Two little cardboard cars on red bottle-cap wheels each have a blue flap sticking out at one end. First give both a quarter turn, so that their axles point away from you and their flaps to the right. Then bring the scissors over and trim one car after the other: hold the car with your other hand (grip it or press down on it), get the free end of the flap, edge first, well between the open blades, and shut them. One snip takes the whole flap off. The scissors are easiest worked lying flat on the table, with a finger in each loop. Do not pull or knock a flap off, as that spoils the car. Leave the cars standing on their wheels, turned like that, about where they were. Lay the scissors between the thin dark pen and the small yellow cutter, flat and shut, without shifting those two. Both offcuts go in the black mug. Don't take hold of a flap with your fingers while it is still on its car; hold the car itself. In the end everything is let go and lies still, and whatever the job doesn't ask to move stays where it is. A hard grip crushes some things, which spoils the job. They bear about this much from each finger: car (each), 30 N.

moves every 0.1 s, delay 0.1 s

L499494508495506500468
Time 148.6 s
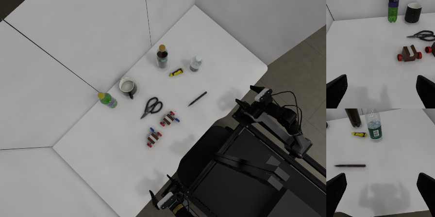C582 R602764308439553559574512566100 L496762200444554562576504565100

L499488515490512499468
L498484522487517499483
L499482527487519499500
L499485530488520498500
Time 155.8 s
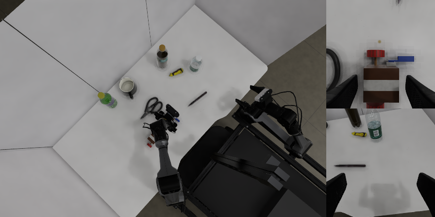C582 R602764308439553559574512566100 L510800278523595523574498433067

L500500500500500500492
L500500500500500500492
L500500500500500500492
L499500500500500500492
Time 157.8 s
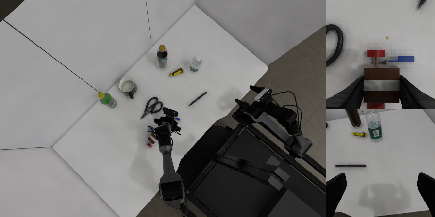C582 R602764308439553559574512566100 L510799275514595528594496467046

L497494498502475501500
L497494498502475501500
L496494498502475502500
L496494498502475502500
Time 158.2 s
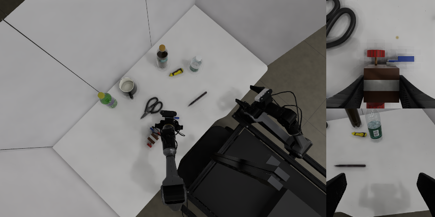C582 R602764308439553559574512566100 L510799273505595530600496495046

L496494498503475502500
L496494498503475501500
L497494498503476501500
L497494498503476501500
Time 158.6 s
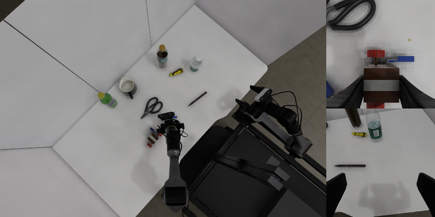C582 R602764308439553559574512566100 L510799272495595529597498524046

L497494497502476501500
L496494496501475501500
L496495495501475501500
L496495495501475502500
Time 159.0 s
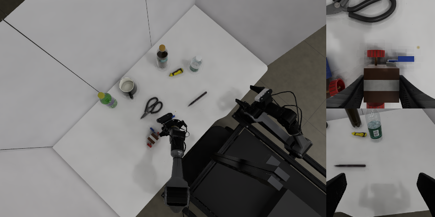C582 R602764308439553559574512566100 L510799270487595528586497551046

L496495497501475502500
L496496497501475502500
L496500499501484502500
L496502501501492502500
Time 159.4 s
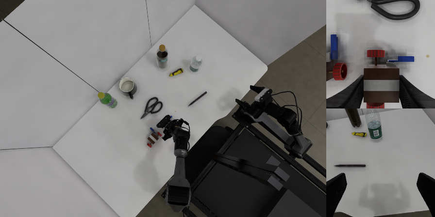C582 R602764308439553559574512566100 L510799268479595523569498573046

L496502502
L497500503
L497499503
L497499503
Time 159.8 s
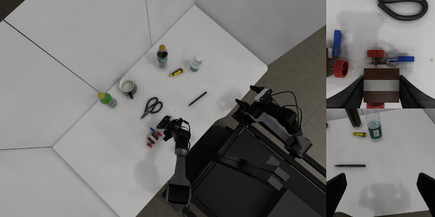C582 R602764308439553559574512566100 L509800268477595522565498576046

L497499503
L497499503
L498499502
L499499502
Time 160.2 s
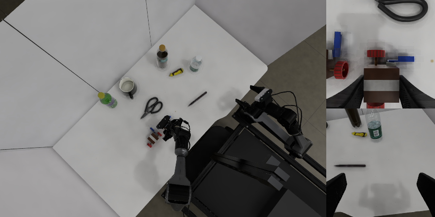C582 R602764308439553559574512566100 L509800268476595522565498576046

hold
hold
hold
R492488501500494495460 L500499500500500500519
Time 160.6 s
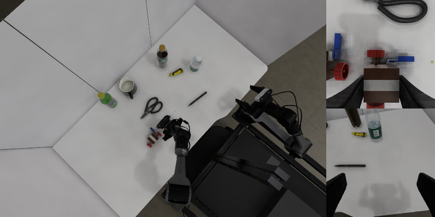C582 R602764308439553559574512566100 L509800268476594522566499576046

R483476501501487490460 L500499500500500500519
R485478501501488491460 L500499500500500500510
R480476502501486491466
R475475504501484490479
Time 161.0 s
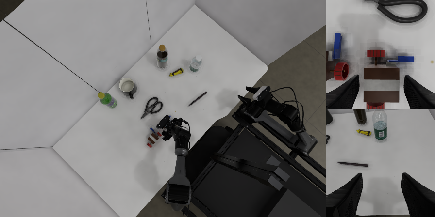C582 R598758308438558553568506573047 L509800268476594522566499576064

R479479503501487491493
R475480504502486491500
R469479506501484490500
R473482505501487492500
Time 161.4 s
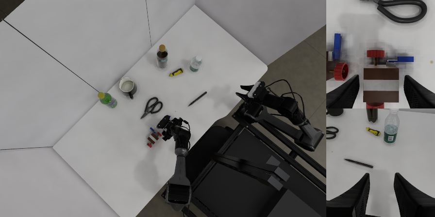C582 R591751309437565544556499583033 L509800269476594523566499575064

R470484506501486492500
R466485507502485492500
R468487507502486492500
R464489506501484493500 L502487496
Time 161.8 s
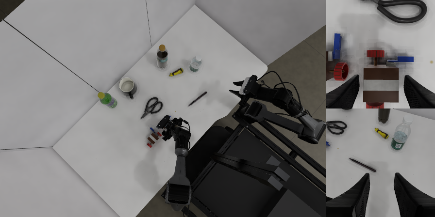C582 R581746312438571535543493590033 L509800269476594523566499575064

R461491507501484493500 L505475492
R462493506501484493500 L506470490
R461495506501485493500 L496478484500499501500
R458497505502484494500 L486487479501499503500
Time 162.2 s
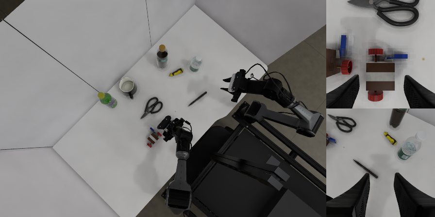C582 R569743314440576525526489596033 L510793267475594525566498575064

R458499504501484494500 L481492476501499504500
R457503503501484494500 L475497474501500506500
R456505502501484495500 L471498474502499507500
R455507501501484495500 L469499474502499507500
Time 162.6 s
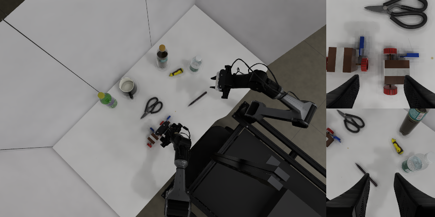C582 R556744316443581515509487599033 L504789260471592526566499575064

R454510501501484495500 L470499476503500506500
R454511500501485496500 L471499477503500506500
R455512499501485496500 L471499477503500506500
R466509498501489497500 L479500484502500504500
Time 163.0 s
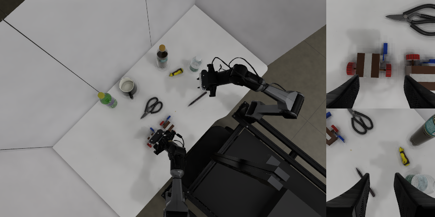C582 R542749316448585506491488599033 L495788252465589529565501576064

R467511497501489498500 L488501491
R465515496501487498500 L495502496
R461518495500486497500 L498502498
R469514496500489498500 L498502498
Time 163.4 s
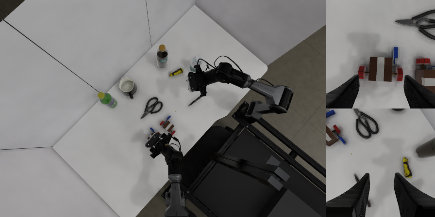C582 R531754316452588500477488597033 L491787249463588530565502576064

R470516495500489498500 L498502498
R468519493500488498500 L499503498
R464524491500486497500 L499502498
R472519492500490498500
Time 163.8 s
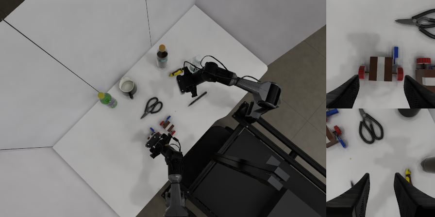C582 R521760315455589494465489593033 L491787249463588530565502576064

R474520491500490499500
R472522490500489499500
R468527489500487498500
R475521491500490499500
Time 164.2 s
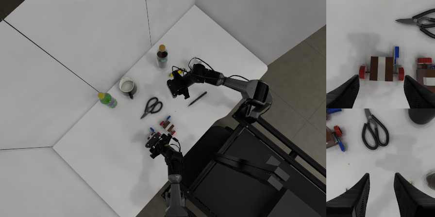C582 R512768312460591488454491588033 L491788249463588530565502576064

R477522490499490499500
R475525488499489499500
R473528486499488499500
R479524488499490499500
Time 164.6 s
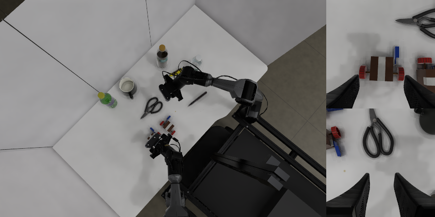C582 R504777309464592483444493583033 L491788249463588530565502576064

R483521489500492499500
R485517490500493500500
R486516490500493500500
R488514491499494500500
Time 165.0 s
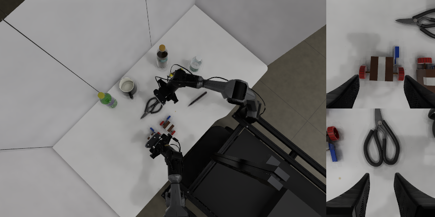C582 R500785306468593480437495577033 L491788249463588530565502576064

R489511493499495501500
R491509494499496501500
R492507494500496501500
R492506494500497501500
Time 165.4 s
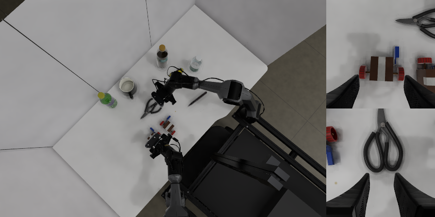C582 R497789305470593478433496574033 L491788249463588530565502576064

R492506494500497501500
R492506495500497501500
R493505496499497501500
R495502497
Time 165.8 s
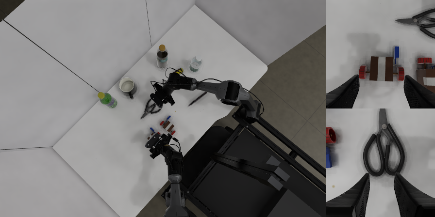C582 R496791304471593477431496573033 L491788249463588530565502576064

R496501497
R497500498
R498499498
R498500498
R498500498
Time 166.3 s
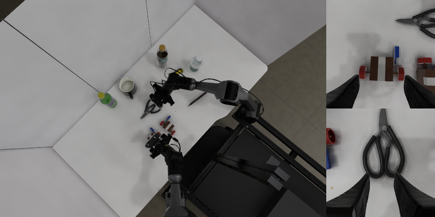C582 R495792303470593477431496572033 L491788249463588530565502576064

R499500499
hold
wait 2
R496513498500500498500 L495509504500502500500
R493524497500500496500 L492517507
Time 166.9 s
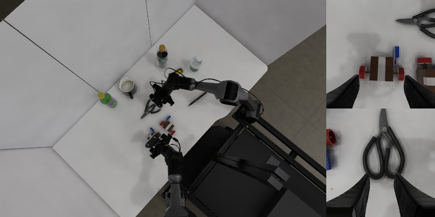C582 R495792303470592476430496572033 L491788249463588530565502576064

R492529496500500495500 L491521509500503500500
R494525497500500495500 L493519508500503500500
R496517499500500497500 L494517508
R499512500501501497500 L494516507
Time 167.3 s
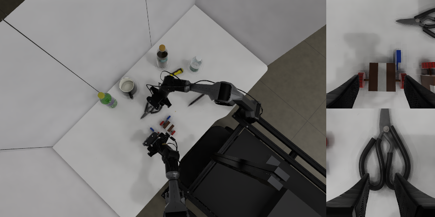C582 R492800301474593475429500571033 L488793251463587532568501574064

R500509500 L495515506
R500507500 L496514505
R500506500 L497512504
R500507501501501498500 L498508502
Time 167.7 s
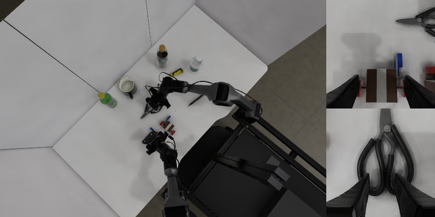C582 R491803300476594474429501571033 L486797253463587533569502573064

R499508501 L500505501
R499509501501501498500 L500504500
R499508501 L501504500
R500505501 L501504500
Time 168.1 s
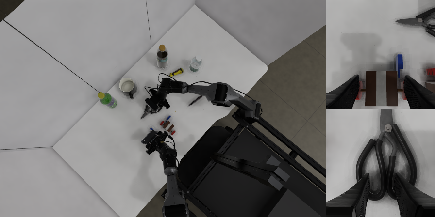C582 R491805300477594474429502571033 L486798253463587533569502573064

R501503502 L501503500
R501501502
R501501502
R501501502
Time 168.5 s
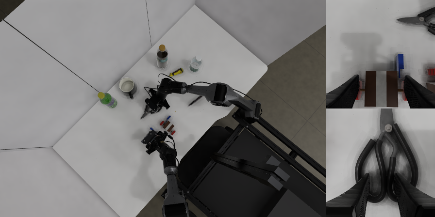C582 R491806300477594474429502571033 L486798253464587532568502573064

R501501502
R501501502
hold
hold
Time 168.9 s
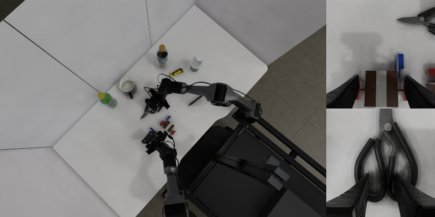C582 R491806300477594475430502571033 L486798253464587532568501573064

hold
hold
R500500500500500499495 L499500500500500500495
R500500500500500499495 L500500500500500500495
R500500500500500499492 L500500500500500500492
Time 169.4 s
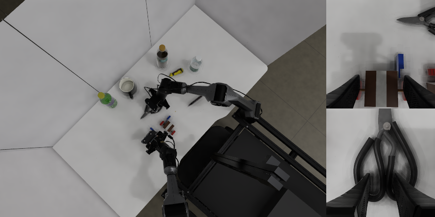C582 R491806300477594476430502571030 L486798253464587532568501573061

R501500499500499499492 L500500500500500500492
R501500499500499499492 L500500500500500500492
R501501499500499499492 L500500500500500500492
R501501499499499499492 L500500500500500500492
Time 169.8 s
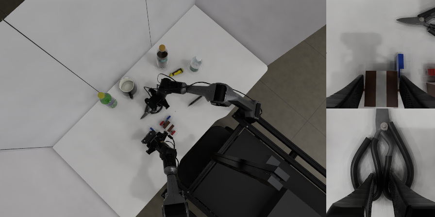C582 R490806301477594476430501571021 L486798253464587532568501573049

R501501499499500500495 L500500500500500500492
R501501499500500500495 L500500500500500500492
R501501500500500500506 L500500500500500500495
L500500500500500500495
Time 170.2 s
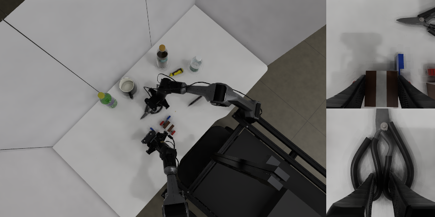C582 R490806301478594476430502571020 L486798253464587532568501573044

L500496500500500500506
L500493500
L496492504500508501500
L492490508500516501500
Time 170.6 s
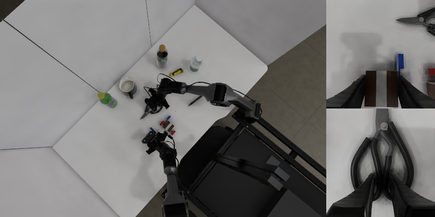C582 R490806301477594476430501571020 L486798253464588532569502572044

L489490512501522501500
L489491515502524500500
L490491517502525500500
L490492518503525501500
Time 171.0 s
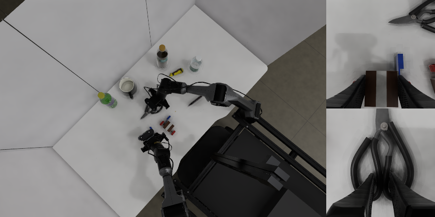C582 R490806301477594476430501571020 L482798255472589537583503555044

L490493518503526501500
L489493518503525501500
L489493518503525501500
L489492518503525501500
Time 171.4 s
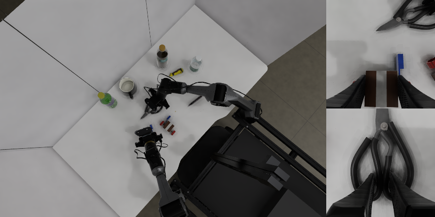C582 R491806301477594476430501571020 L479798259485589543595502530044

L491493516502526501500
L492494515501526501500
L492494515501526500500
L491494514502525500500
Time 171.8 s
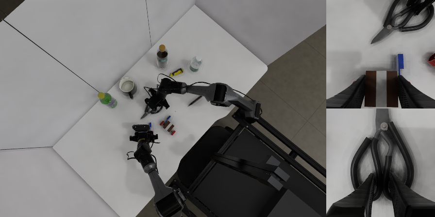C582 R491806301477594476430501571020 L475798263498589546600502502044

L491494514502525499500
L492494513502525499500
L493493513502525499500
L493493513502526500500
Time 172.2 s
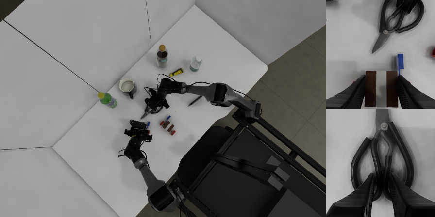C582 R491806301477594476430501571020 L471798267510589545597502475044

L493493513501526500500
L493493512501525499500
R507495502 L493494511501525499500
R515489505 L493496509501526499500
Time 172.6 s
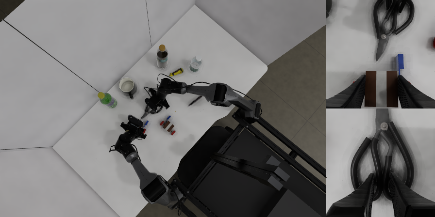C582 R491806300478594476430501571020 L468798271523588541586501450044

R520490508 L496498505501518500500
R519492510 L500498502501510500500
R514492511500500503500 L502498501501505499500
R509492511500501503500 L502499500501503499500
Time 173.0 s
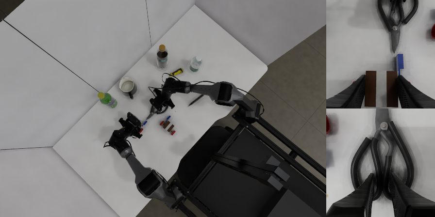C582 R499806301482595475428505570020 L466798273529588537577502436044

R506492510500501503500 L502499500
R504492509501501503500 L502500500
R500494506501502504500
R495497504501502504500
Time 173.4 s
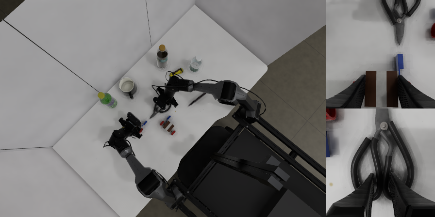C582 R503806302482595474428505569020 L466798273530588537576502435044

R493499503500502503500
R492500502500502503500
R492500502500502503500
R493499502500502503500
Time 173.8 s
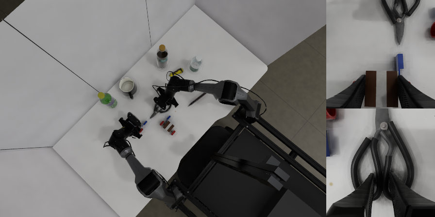C582 R503806302481595474428504569020 L466798273530588537575502434044

R493499503
R494499503
R494499503
R494499503
R495499503
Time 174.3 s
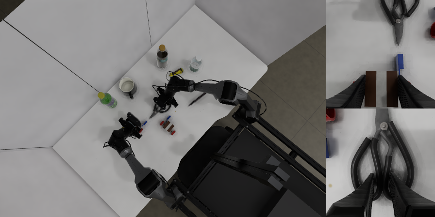C582 R502806302480594474428504569020 L466798273530588537575502434044

R496499502
R496499502
R497500502
R498500502
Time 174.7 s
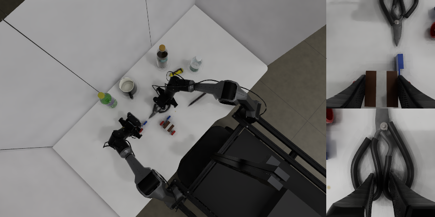C582 R502806302479594474429503570020 L466798273531588537575502434044

R498499502
R498499502
hold
hold
hold
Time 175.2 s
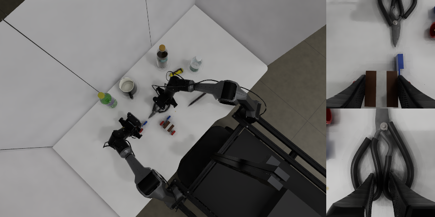C582 R501806302478594474429503570020 L466798273531588537575502434044

hold
R501500501501500500540
R501500501501500499540
R501499500500499499540
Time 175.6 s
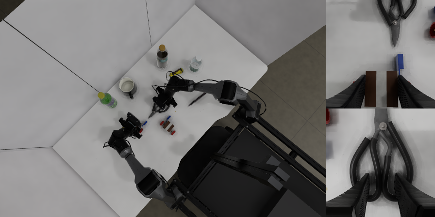C582 R501806302478594475429502570043 L466798273531588537575502434044

R502499499500499499540
R503500499500499499534
R503500499500500499518
R503500499500500499505
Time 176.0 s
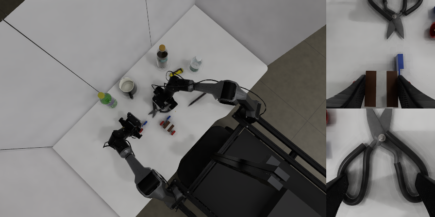C582 R500806303477594475429501570097 L466798273531588537575502434044

R502500499
R502500498
R502500498
R502500498
R501500498
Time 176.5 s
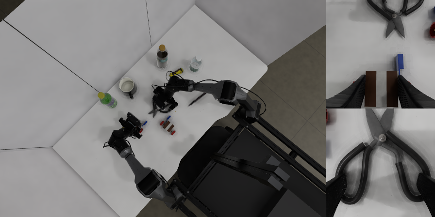C582 R500806303478594475429501570099 L466798273531588537575502434044

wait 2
L505499507
L510497513
L513497519
L514497521
